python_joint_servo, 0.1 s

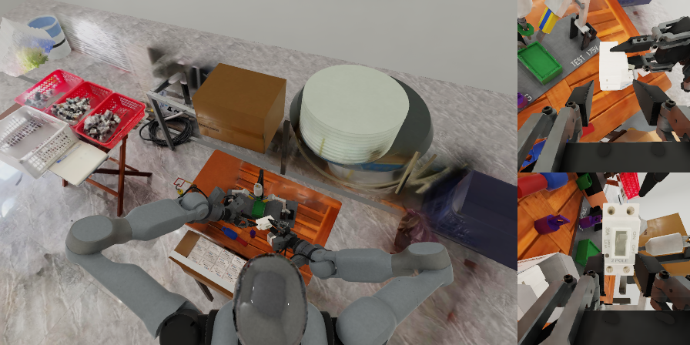R joints 9 37 -89 116 0 -22 26, 465 0 137, 70 65 -29, 41 -2 91, 31. L joints 126 39 -72 -108 -101 19 19, 451 69 183, 15 -69 -71, -80 -51 32, 47. Camera -110 4 1338, 57 3 -82, 3 -100 -2
right.servo_j([0.151, 0.650, -1.557, 2.022, -0.004, -0.377, 0.460])
right.gripper.move(0.031)
left.servo_j([2.206, 0.673, -1.265, -1.878, -1.761, 0.329, 0.331])
left.gripper.move(0.047)

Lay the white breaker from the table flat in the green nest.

right.gripper.move(0.000)
left.servo_j([2.208, 0.670, -1.263, -1.881, -1.761, 0.329, 0.330])
left.gripper.move(0.048)
